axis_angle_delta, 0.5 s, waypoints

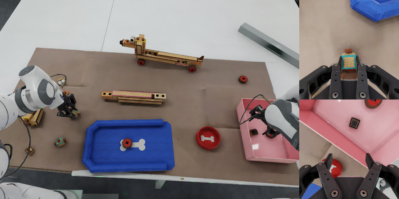R 379 -502 149, 1 6 -100, -79 -61 -4, 77. L 441 419 43, -5 -26 -96, -98 18 0, 31. Camera 0 -1 975, 51 1 -86, 6 -100 2

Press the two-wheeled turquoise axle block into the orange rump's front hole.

right position: 1.9 -9.0 -0.9; rotation: -0.96 0.10 -0.25 3.6; gripper: 7.8
left position: 0.0 0.0 0.0; rotation: 0.93 0.17 0.32 0.8; gripper: 0.0
